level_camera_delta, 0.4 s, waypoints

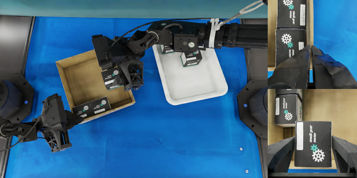R -68 548 202, -55 81 -20, -32 2 95, 47. L -171 600 76, 64 74 20, 30 -1 -95, 0. Camera 687, -1 96 28, 100 1 0

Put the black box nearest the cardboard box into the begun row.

R500500500500500500496 L493505506502499503500
